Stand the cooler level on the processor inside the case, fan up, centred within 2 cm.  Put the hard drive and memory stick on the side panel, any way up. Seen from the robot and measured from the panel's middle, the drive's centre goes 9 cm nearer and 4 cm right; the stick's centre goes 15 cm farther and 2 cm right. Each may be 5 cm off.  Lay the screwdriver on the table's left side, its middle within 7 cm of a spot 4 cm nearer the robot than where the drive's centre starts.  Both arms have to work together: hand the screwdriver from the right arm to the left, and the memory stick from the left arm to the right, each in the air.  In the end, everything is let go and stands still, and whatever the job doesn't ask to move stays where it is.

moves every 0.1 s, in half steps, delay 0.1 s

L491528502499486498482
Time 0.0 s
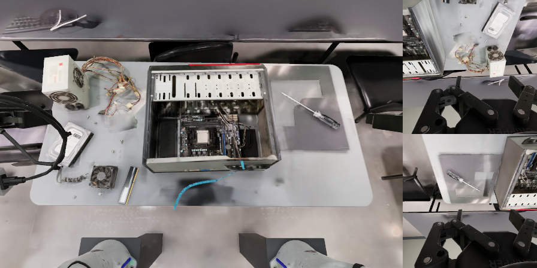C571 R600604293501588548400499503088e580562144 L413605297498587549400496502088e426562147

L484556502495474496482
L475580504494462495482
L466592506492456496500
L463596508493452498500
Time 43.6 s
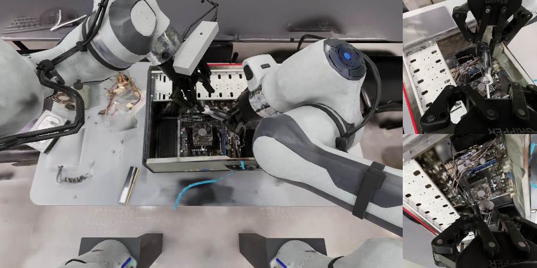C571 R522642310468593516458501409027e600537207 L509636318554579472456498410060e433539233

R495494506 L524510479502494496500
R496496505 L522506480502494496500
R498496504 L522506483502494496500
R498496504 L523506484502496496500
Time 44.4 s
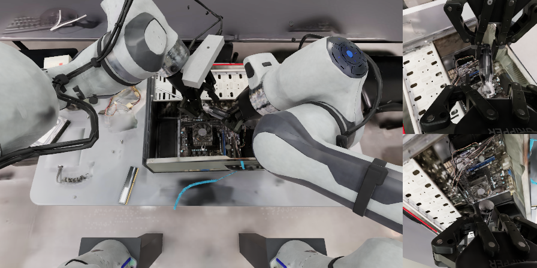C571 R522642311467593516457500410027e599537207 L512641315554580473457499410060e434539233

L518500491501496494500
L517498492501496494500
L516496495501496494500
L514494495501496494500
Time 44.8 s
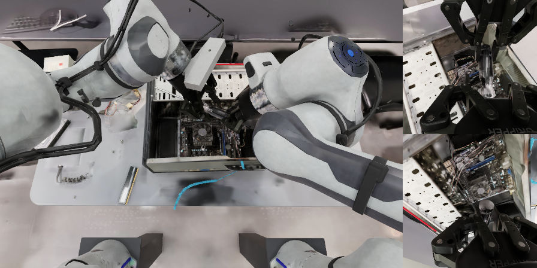C571 R522641311466593516458500409027e599537207 L513642315554580473457499410060e434539233

L514494495501496494500
L515494493501496494500
L515494493501496494500
L515494493
L514494495
L514494495
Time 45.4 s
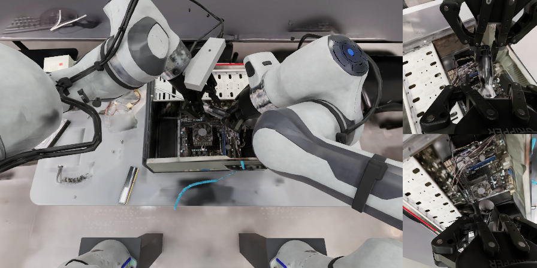C571 R522642311466593516458500409027e599537208 L513642315555580474458499409060e434539233

L511496494
L504496495
L498496497
L494496499
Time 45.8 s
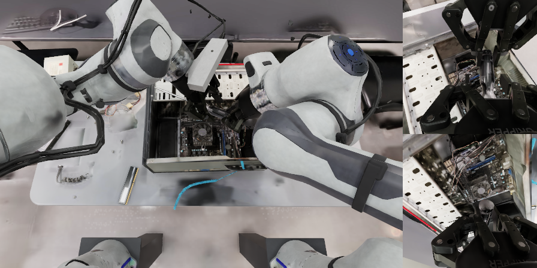C571 R522642311466593516458500409027e599537208 L515642314556579474459499409060e435539233

L494496499
L494496499
L496496498
L496496498
L495496496
L495496496
L495496496
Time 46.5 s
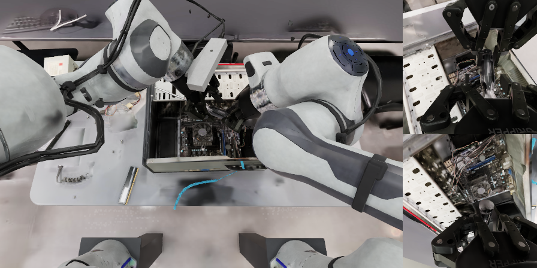C571 R522642311466593516458500409027e599537208 L515642315556578474459499409060e435539233

L495494496
L495494496
L498496497
L498496497
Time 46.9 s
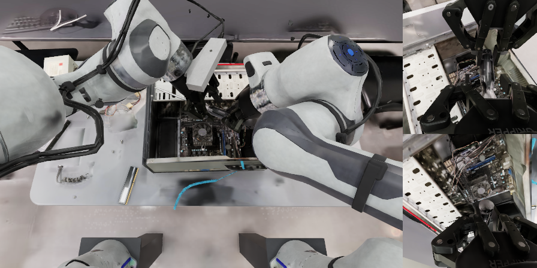C571 R522642311466593516458500409027e599537208 L515642315556579474459500409060e435539232

L498498497
L498498497
L498498497
L498498497500502500460
L498498497500502500460
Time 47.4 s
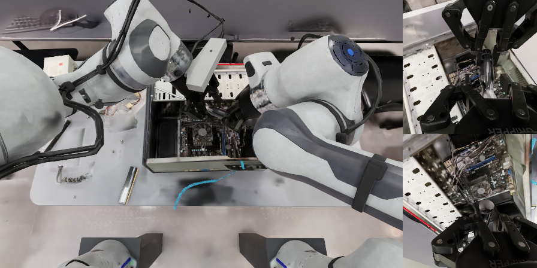C571 R522642311466593516458500409027e599537208 L515641315556579474459500409060e435539232

L498498497500500500460
L498498497498500501460
L498498501500500500470
R498498497 L500498503500500500473
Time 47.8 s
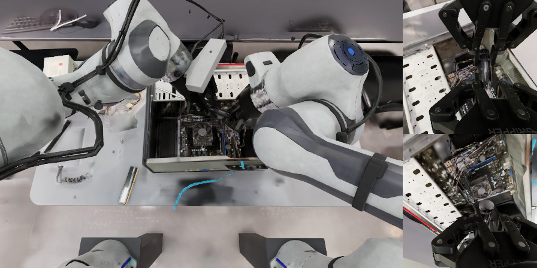C571 R522642311466593516458500409027e599537208 L515641314556579474459500409028e435539232

R498498497 L500498503500500500473
R498498497 L500498503500500500473
R498498497
R498498497
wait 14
R500500497500500500534
R500500497500500500534
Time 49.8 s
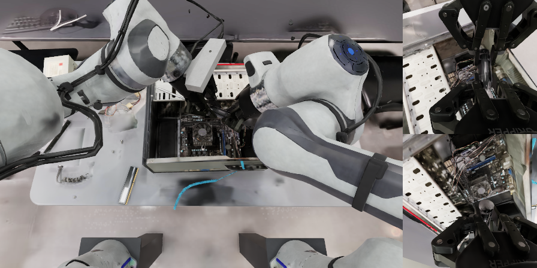C571 R522641311466593516458500409027e599537208 L514641314556579474459500409028e435539232

R500500497500500500534
R503500500500500500525
R511502507500504500512
R513502507 L500504497
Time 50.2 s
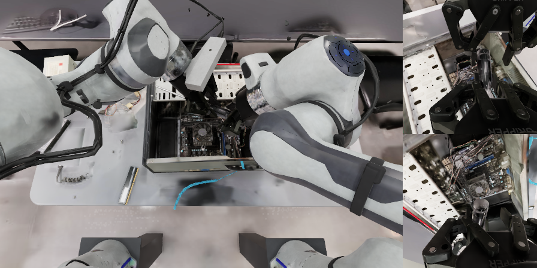C571 R520641310466593515460500408061e599536207 L515641315556579475459500409028e435539232

R515502509 L500504497
R515502509 L500504497
R515502509 L500504497
R515502509 L500504497
R515502509 L500504497
R513502507 L500504497
R527488499 L478504507
R538472491 L457504516
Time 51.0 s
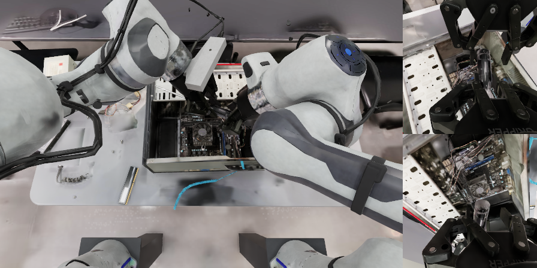C571 R521641311466593515458500409060e600537206 L514641315556579475459500409028e435539232

R552458482 L429504520498496501490
R562446475 L408504518498492501490
R565442470 L396504507498488501490
R563446467 L391502493501484502490
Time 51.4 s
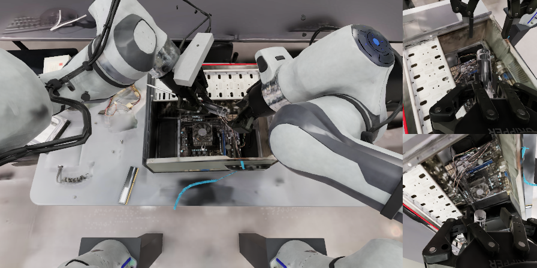C571 R528634309465593514458498409060e605538201 L505642319558578477463499407028e433538231

R545466473 L390498482501480502490
R528484481 L394490474503476500490
R514502489 L397486471503474500490
R508510494504500495500 L398486470503474500490
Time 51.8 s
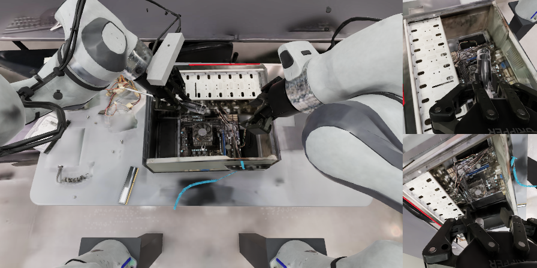C571 R533628306463592515458497409060e611541194 L490643320559579483474498404028e432537227

R506512498502500493500 L398486470503474500490
R507510499504500495500 L400488472503474498490
R507508502505500494500 L400488472503474498490
R507508502505500494500 L402490472503474498490
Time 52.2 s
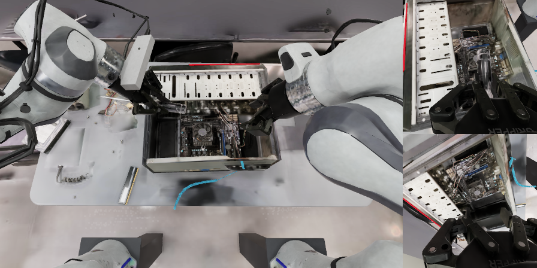C571 R533629305463592514458497409060e611541194 L475643319560579491487498401028e432536219

R507508502504500495500 L404488474503474498490
R507508502504500495500 L406488474503474498490
R510508503504500495500 L405488475503474498490
R510508503504500495500 L405488475503474498490
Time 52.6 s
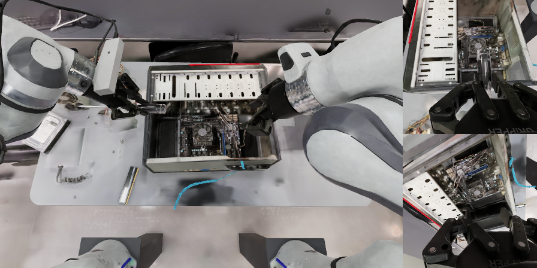C571 R533629305464592514458497409060e611541194 L460643318560580499500498400028e432535214

R510508503504500495500 L406490474503476498490
R510508503504500495500 L408490475503476498490
R510508503504500495500 L408494475503476498490
R507508502504500495500 L408498475503476498490
